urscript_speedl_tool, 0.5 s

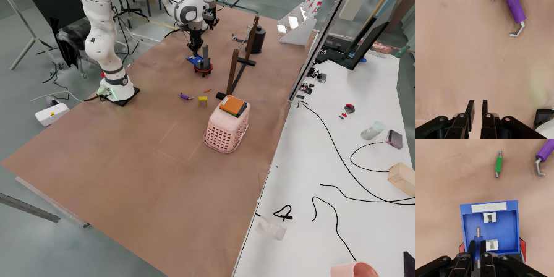R -45 738 1252, 0 100 1, 72 0 69, 11. L 69 698 1556, 12 96 24, -90 0 44, 14. Camera 871, 5 81 58, 100 -6 0

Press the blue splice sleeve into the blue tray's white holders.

speedl(in_tool([0.006, 0.026, 0.027, 0.00, 0.01, -0.07]), a=5) # right
rq_move(254) # right
speedl(in_tool([0.000, 0.000, 0.000, 0.00, 0.00, 0.00]), a=5) # left
rq_move(215) # left
